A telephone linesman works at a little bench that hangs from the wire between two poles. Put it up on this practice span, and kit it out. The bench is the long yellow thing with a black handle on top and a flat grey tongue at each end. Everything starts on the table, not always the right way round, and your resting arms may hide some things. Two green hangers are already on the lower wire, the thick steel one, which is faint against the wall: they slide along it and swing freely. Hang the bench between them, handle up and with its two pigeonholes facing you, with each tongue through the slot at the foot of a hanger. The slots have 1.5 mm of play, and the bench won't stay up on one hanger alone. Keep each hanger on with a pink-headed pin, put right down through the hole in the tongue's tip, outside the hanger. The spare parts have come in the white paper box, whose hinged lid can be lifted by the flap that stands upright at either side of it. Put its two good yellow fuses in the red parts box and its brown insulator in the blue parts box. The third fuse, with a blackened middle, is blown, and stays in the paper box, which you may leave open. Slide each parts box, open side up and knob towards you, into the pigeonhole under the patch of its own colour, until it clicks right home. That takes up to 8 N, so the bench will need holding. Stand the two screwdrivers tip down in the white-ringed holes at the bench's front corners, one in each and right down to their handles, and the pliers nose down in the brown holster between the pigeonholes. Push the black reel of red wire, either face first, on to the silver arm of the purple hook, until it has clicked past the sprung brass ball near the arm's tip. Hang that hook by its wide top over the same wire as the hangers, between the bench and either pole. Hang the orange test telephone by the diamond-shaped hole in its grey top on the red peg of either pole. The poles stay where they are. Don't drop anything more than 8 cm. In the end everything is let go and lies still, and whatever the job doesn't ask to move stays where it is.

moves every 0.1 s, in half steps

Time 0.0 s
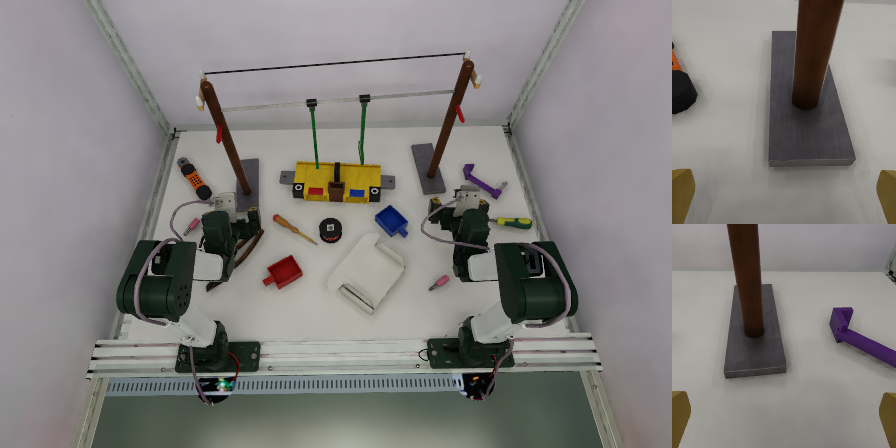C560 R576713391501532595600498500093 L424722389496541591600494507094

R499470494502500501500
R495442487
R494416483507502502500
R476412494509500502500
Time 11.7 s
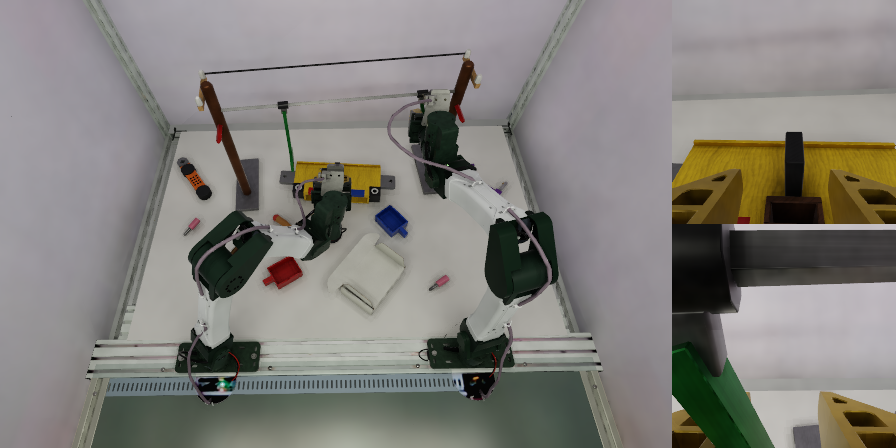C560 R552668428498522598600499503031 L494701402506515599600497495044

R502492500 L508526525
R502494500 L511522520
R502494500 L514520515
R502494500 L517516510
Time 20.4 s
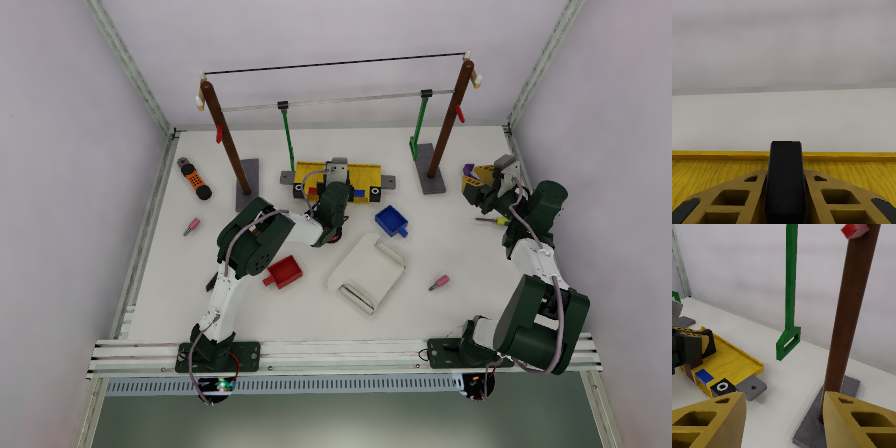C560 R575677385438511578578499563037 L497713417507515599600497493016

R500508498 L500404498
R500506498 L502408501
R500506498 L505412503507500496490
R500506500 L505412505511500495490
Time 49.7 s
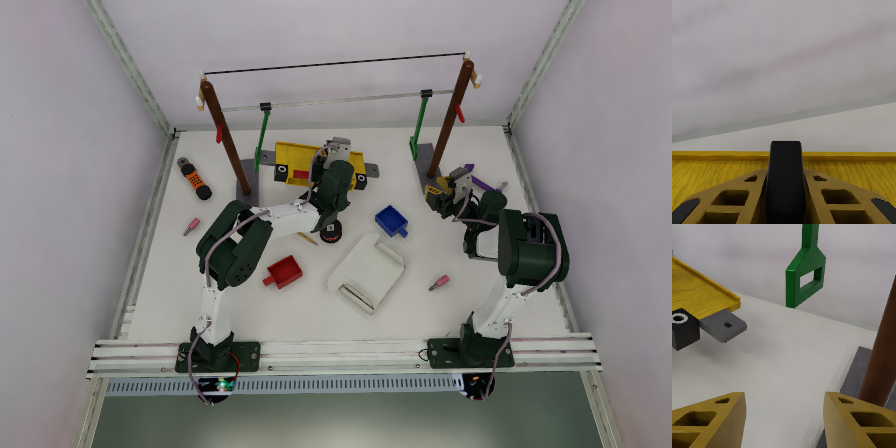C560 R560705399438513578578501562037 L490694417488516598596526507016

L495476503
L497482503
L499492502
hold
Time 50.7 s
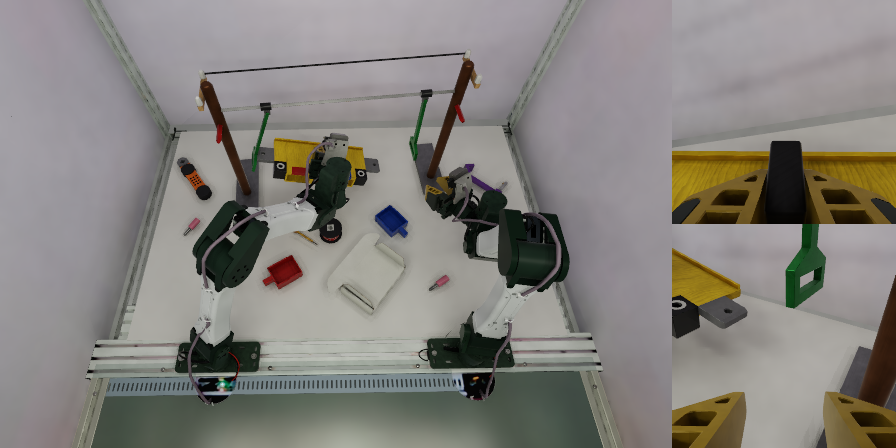C560 R560705399438513578578501562037 L490691417488514598597523508016

L502504500500498485490
L502504500501498487490
L502504500499498490490
L502504500500498492490
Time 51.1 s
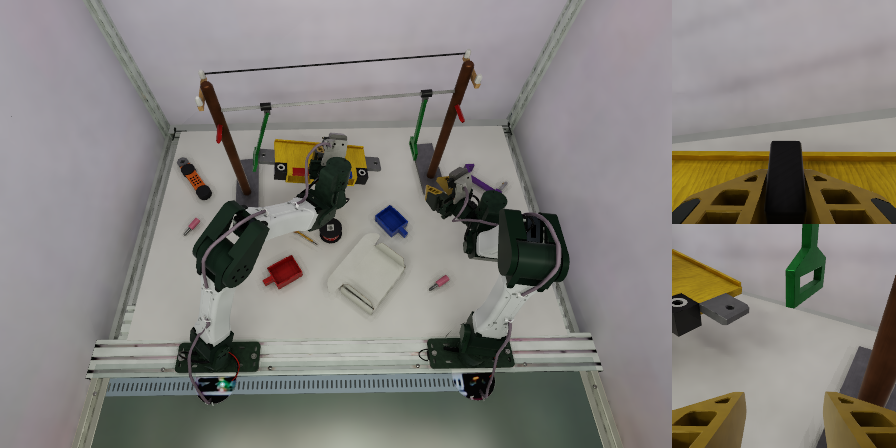C560 R560705399438513578578501562037 L490690417488514598598520509016

L502504500500498492490
L502504500500500492490
L500504500500498492490
L500504500500498492490
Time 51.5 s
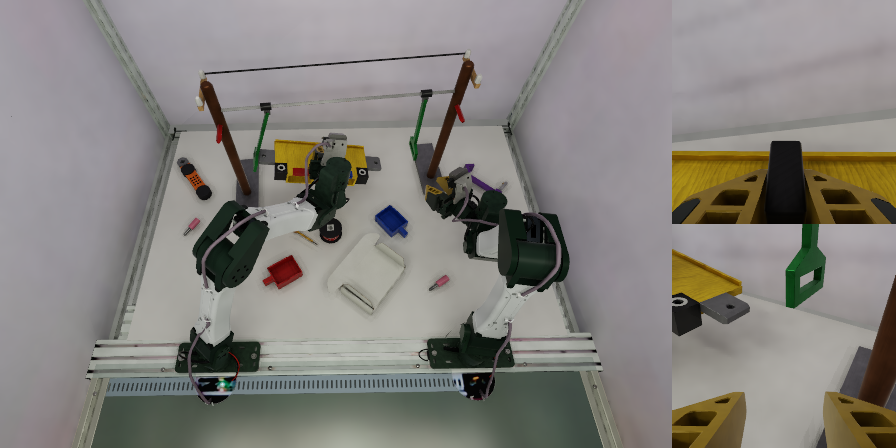C560 R560705399438513578578501562037 L490690417488514598598519509016

L500504500500498492490
L502504500500498492490
L502504500500498492490
L500504500500498492490
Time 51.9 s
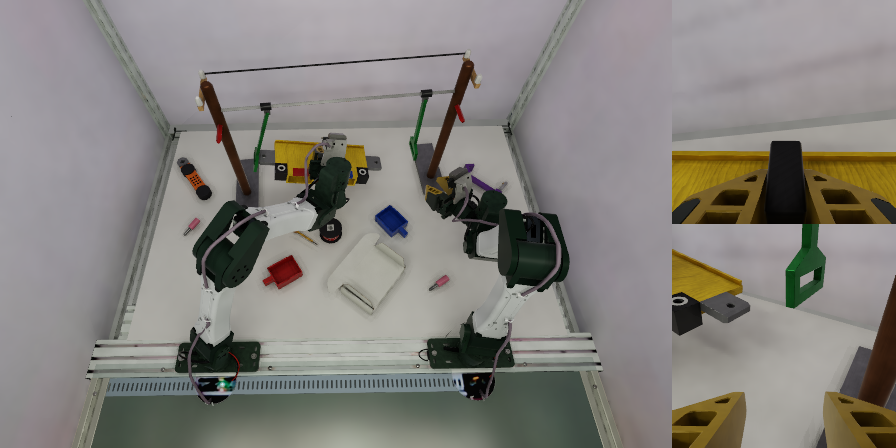C560 R560705399438513578578501562037 L490690417488514598598518509016

L500504500500498492490
L502504500500498492490
L502504500500498492490
L500504500500498492490
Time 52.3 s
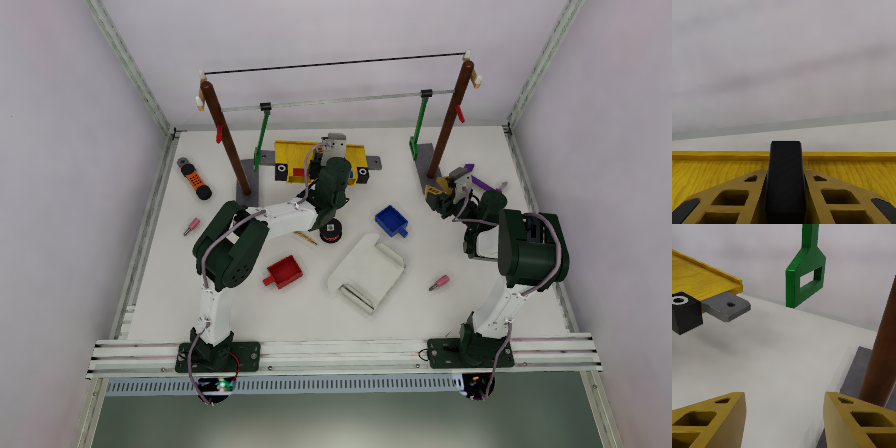C560 R560705399438513578578501562037 L490690417488514598598517509016

L500504500500498492490
L502504500500498492490
L500504500500498492490
L500504500500498492490
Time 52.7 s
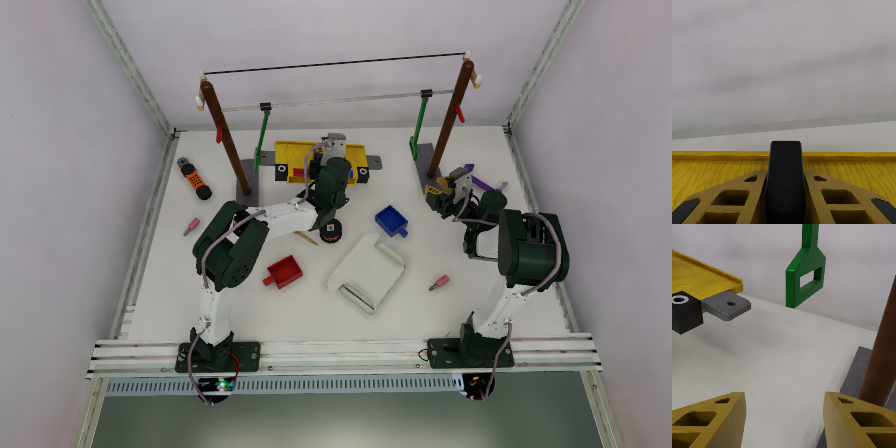C560 R560705399438513578578501562037 L490690417488514598598516509016

L500504500500498492490
L500504500500498492490
L500504500500498492490
L502504500500498492490
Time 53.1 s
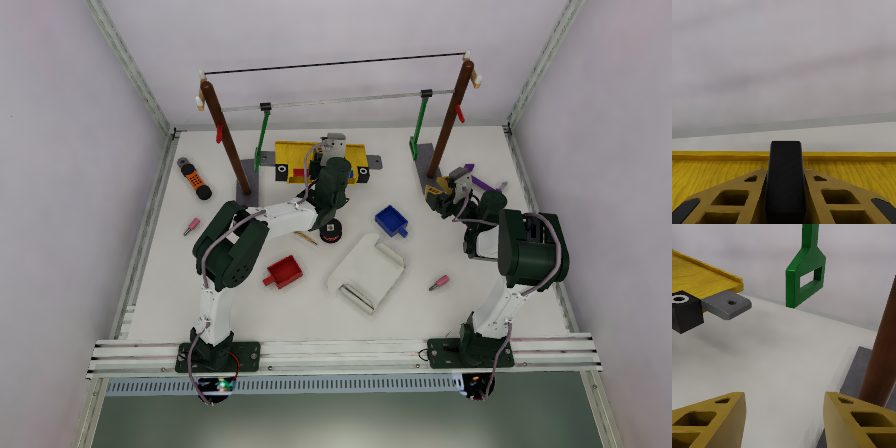C560 R560705399438513578578501562037 L490690417488514598598515509016

L500504500500498492490
L500504500500498492490
L500504500500498492490
L502504500500498492490
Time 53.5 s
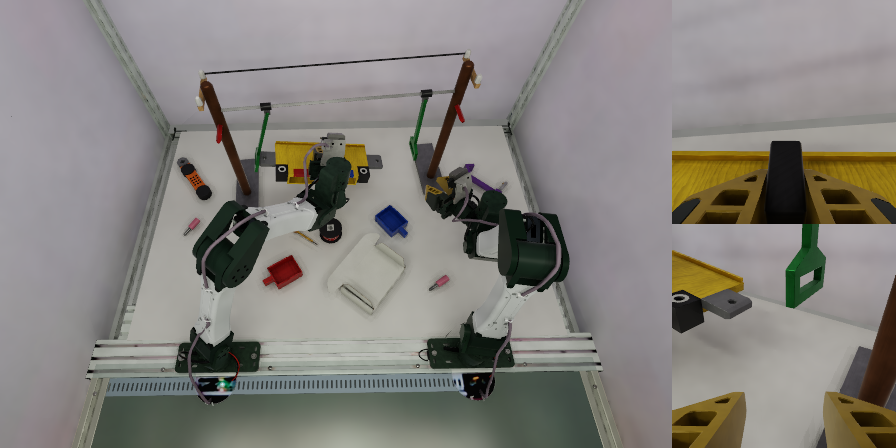C560 R560705399438513578578501562037 L490690417488514598598514510016

L502504500500498492490
L500504500500498492490
L500504500500498492490
L502504500500498492490
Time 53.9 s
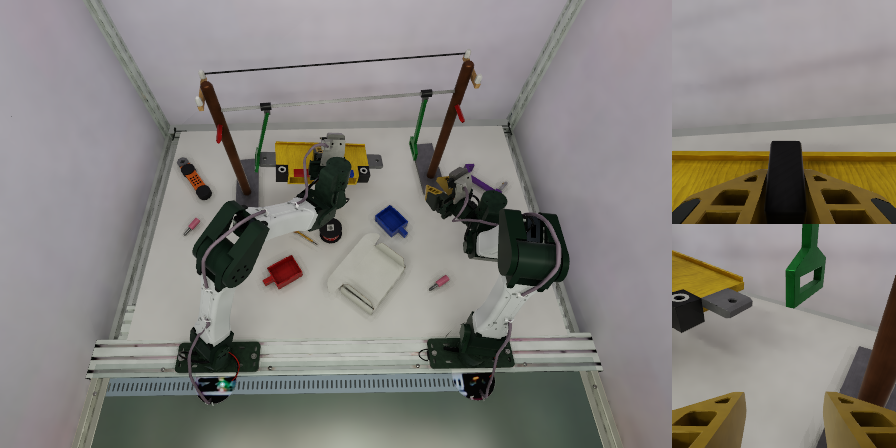C560 R560705399438513578578501562037 L490690417488514598599514510016

L500504500500498492490
L500504500500498492490
L502504500500498492490
L500504500500498492490
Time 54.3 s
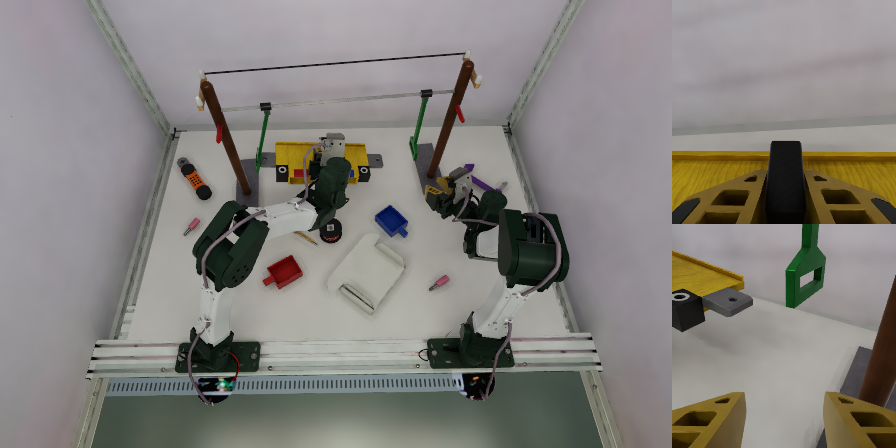C560 R560705399438513578578501562037 L489690417488514598599512510016

L500504500500498492490
L500504500500498492490
L500504500500498492490
L502504500500500492490
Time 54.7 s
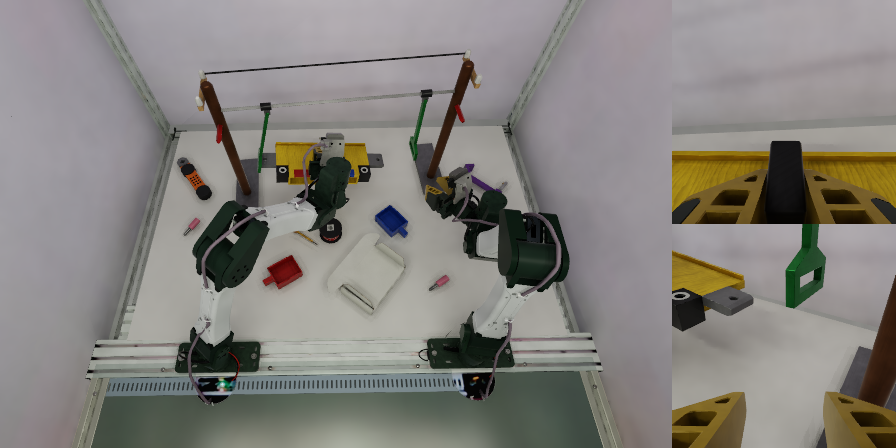C560 R560705399438513578578501562037 L489690417488514598599512510016

L502504500500500492490
L500504500500498492490
L502504500500498492490
L502504500500498492490
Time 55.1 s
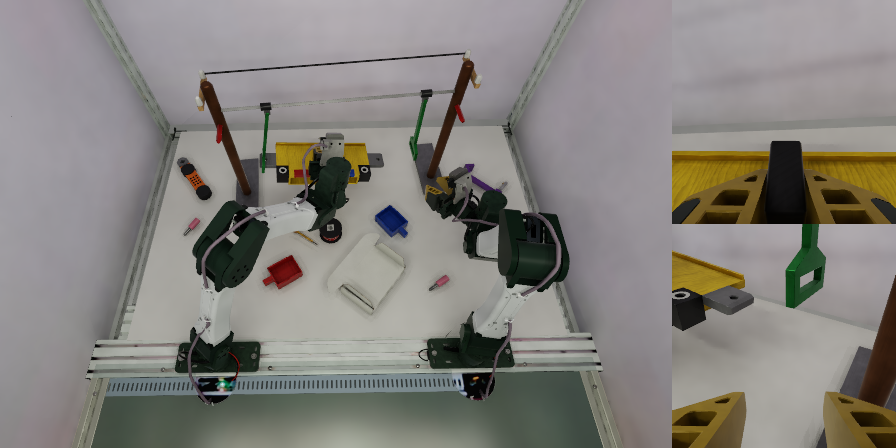C560 R560705399438513578578501562037 L489690417488514598599511510016

L502504500500498492490
L500504500500498492490
L502504500500498492490
L500504500500498492490
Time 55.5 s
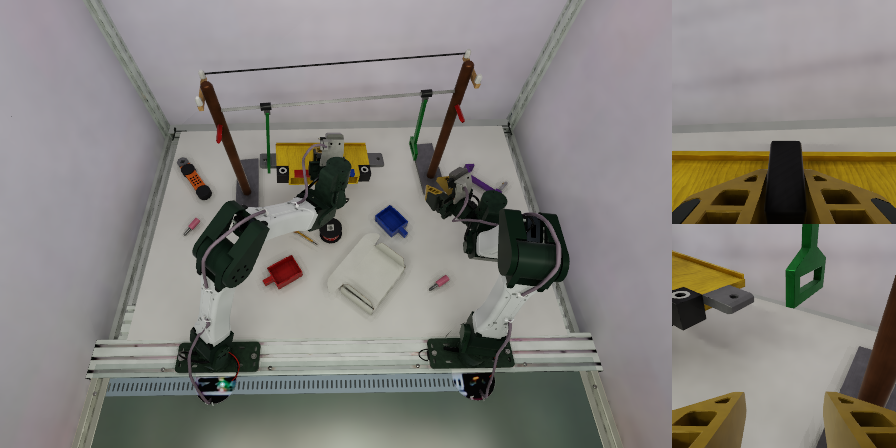C560 R560705399438513578578501562037 L489690417488514598599510510016

L502504500500498492490
L502504500500498492490
L502504500499498490490
L500500500500500500490
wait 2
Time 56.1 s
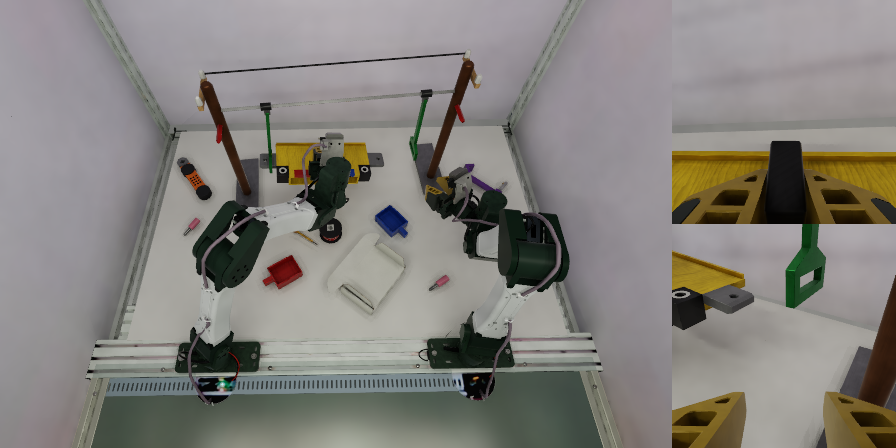C560 R560705399438513578578501562037 L489690417488514598599510510016

hold
hold
hold
hold
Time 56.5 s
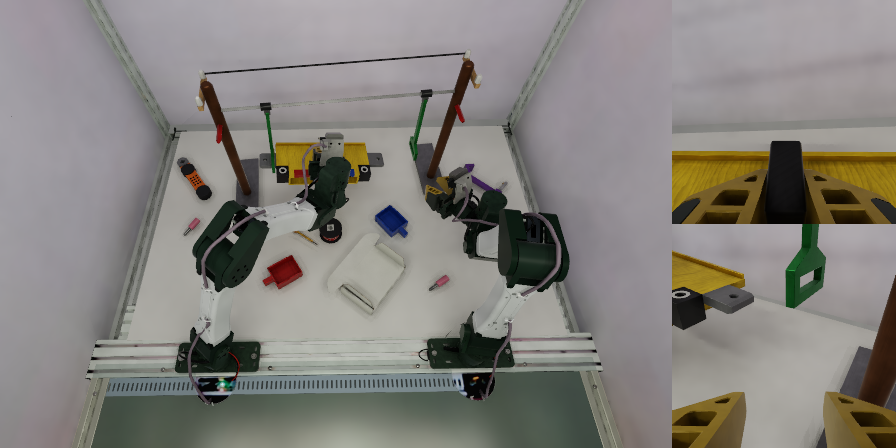C560 R560705399438513578578501562037 L489690417488514598599510510016

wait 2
L498500499499500494490
L493498498497500488490
L491494496496500484490
L489490497496500483490
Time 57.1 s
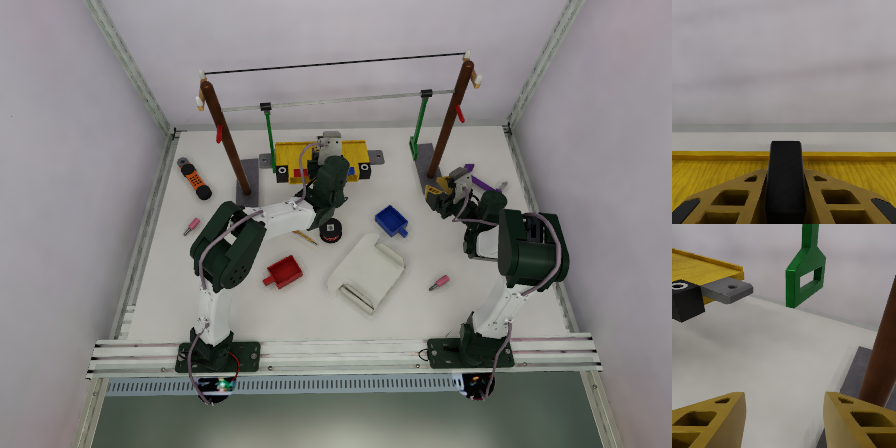C560 R560705399438513578578501562037 L488688417489514598599505511016

L489486499498502484490
L491486498498502486490
L496492499498502492490
L498496499
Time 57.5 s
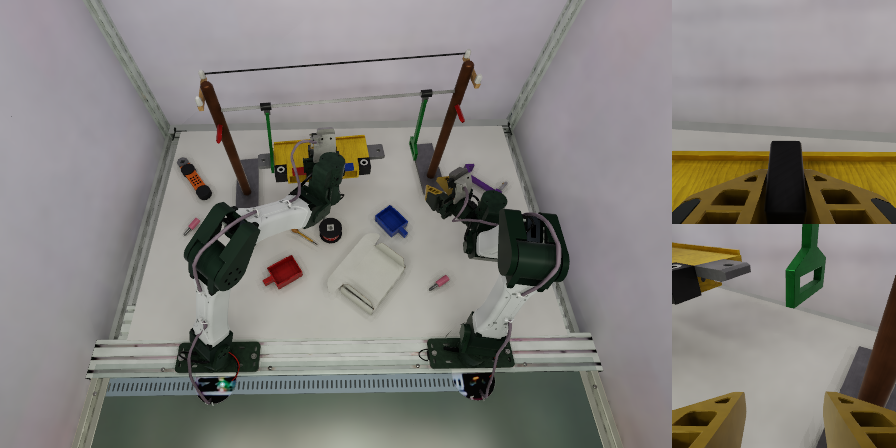C560 R560705399438513578578501562037 L487686417490514598599498511016

hold
hold
hold
L500498498500502498490
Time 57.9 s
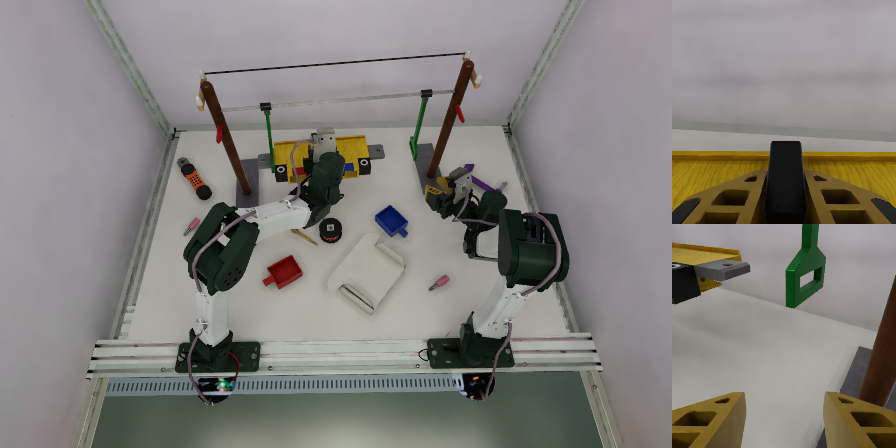C560 R560705399438513578578501562037 L487686417490514598599498510016

L499496496501502496490
L499496496
hold
hold
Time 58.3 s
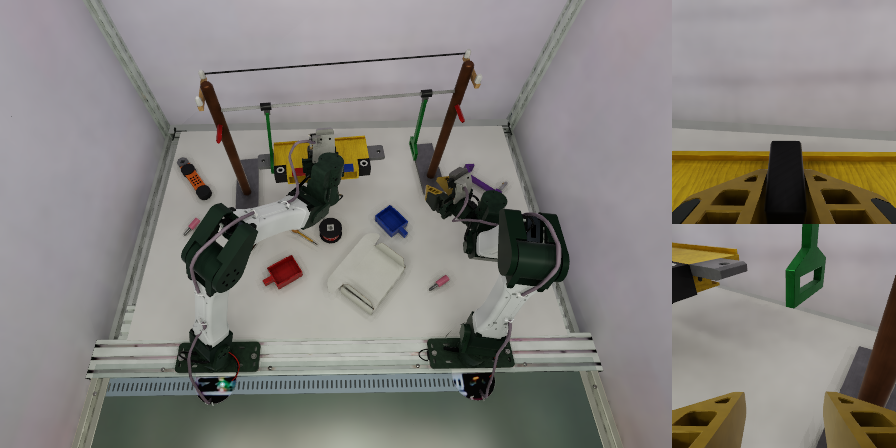C560 R560705399438513578578501562037 L487685416491515599600498509016

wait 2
R495472512502508501500
R489444521504518501500 L500498500
R485418531508526500500 L498498500
R493412531510526499500 L498500500500498498490
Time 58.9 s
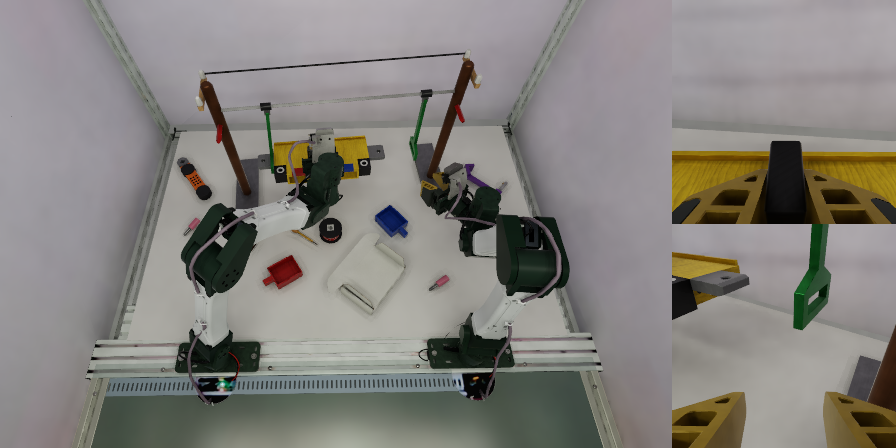C560 R556700401442512580581499559037 L487685416491515599600497509016

R496414534506536500500
R495428536497546503500
R487426536493554506495
R491420537493560506495
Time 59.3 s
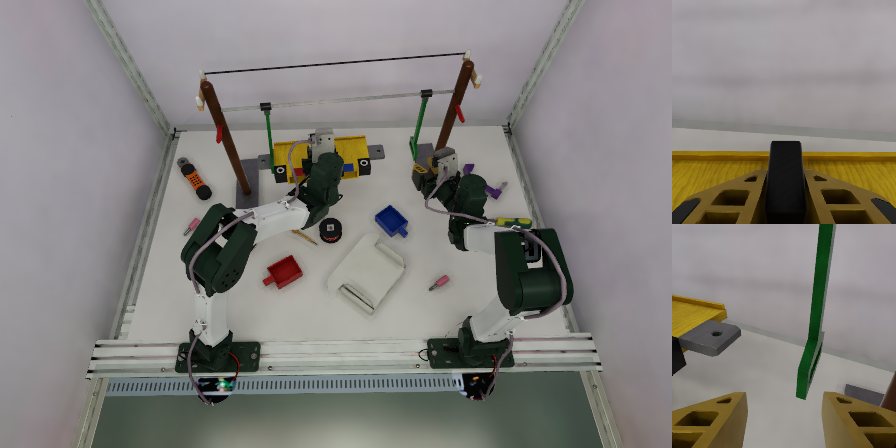C560 R550689405455512588589498546034 L486685416491515599599497509016

R503442545489564505495
R511466551484564502500
R518484562484552502500
R523498566488540501500
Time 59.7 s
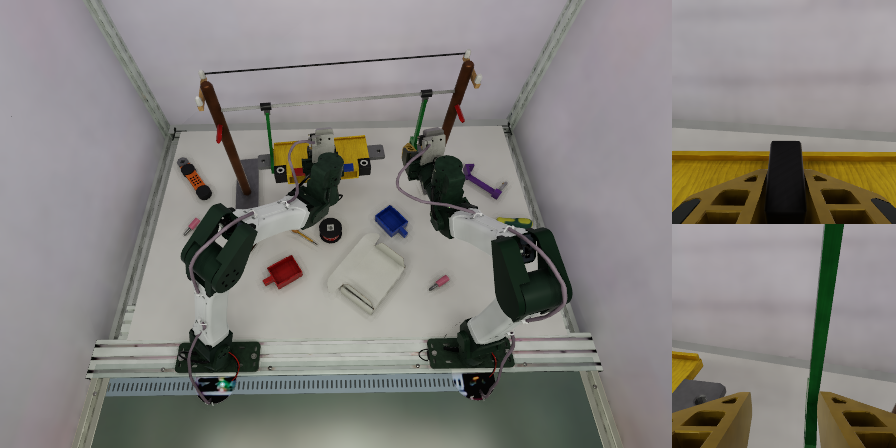C560 R546680413475514596597500525031 L486685416491515599599497509016

R526514553489528499500
R522514544492518500500
R518502539496512501500
R515488542500508502500
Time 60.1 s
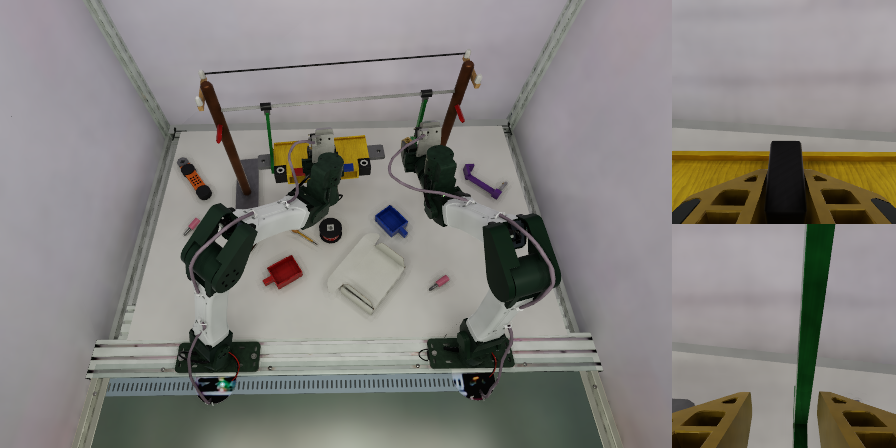C560 R546683420482519596598500518031 L486685416491515599599497509016

R514488531502506501500
R517496525500506502500
R513504519
R511508520
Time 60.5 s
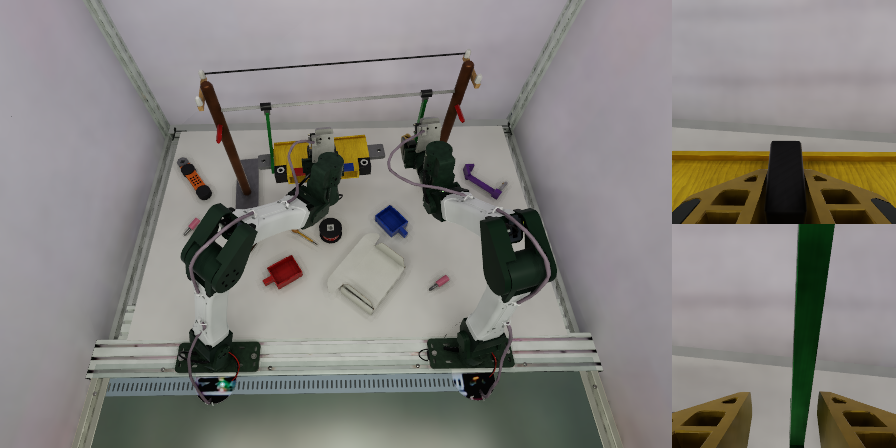C560 R547684423483520596598500518031 L486685416491515599599496510016

R509506520498504500500
R509502520
R509496518
R510494514
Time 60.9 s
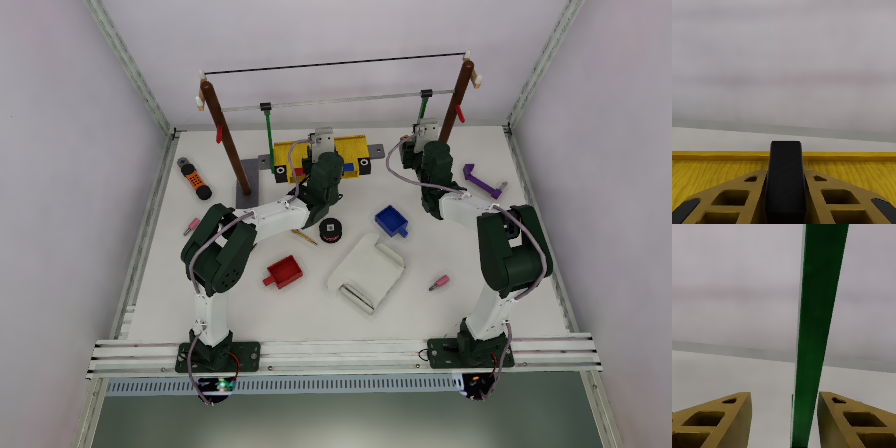C560 R546687424483522596598499518031 L486685416491515598599496510016

R511492512
R511488512
R511488512
R511486512
R511486512
R511486512
R511486512
R511488512
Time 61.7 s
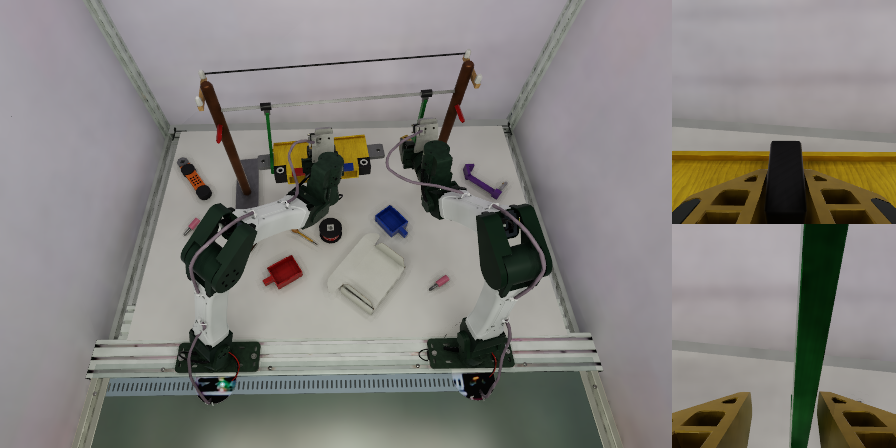C560 R547687425483522596598499517031 L486685416490515598599496510016

R511490510
R507494504
R505496503
R503494503
R503494503
R503494503
R503494503
R503494503
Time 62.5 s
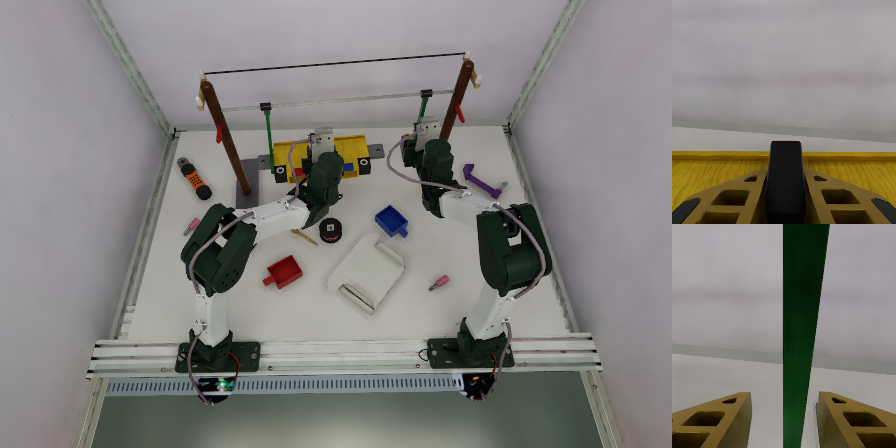C560 R547686425484521596599500517031 L486685416490515598599496510016

R503496503
R504496501
R504498501
R504498501
R504498501
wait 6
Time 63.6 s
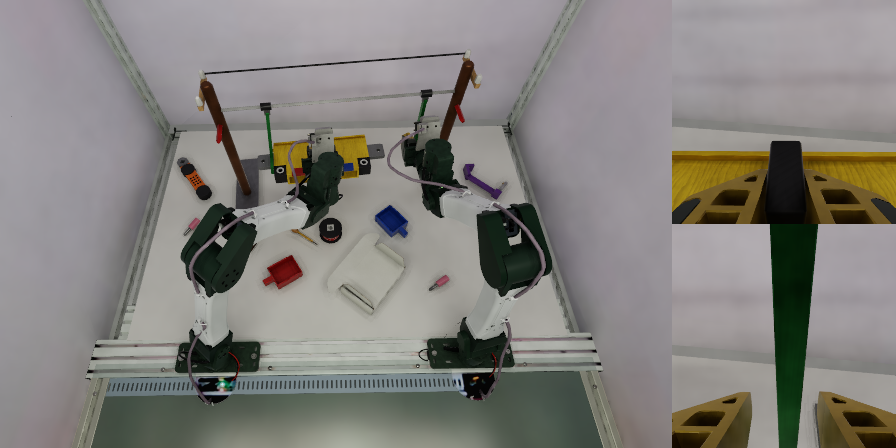C560 R548686426484521596599500516031 L486685416490515598599496510016

R500498500500500500470
R500496500500500500470
R500496500500500500488
R498496500500500500494
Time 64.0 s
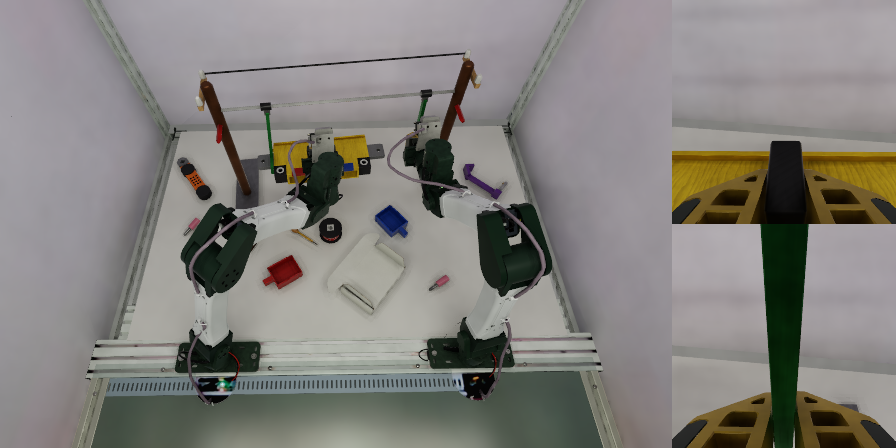C560 R548686426485521597599500516008 L486685416490515598599496510016

R498498500500500500494
R498496500500500500494
R479496497
R461496493500502502493
R450496492
R442498492
R446498491
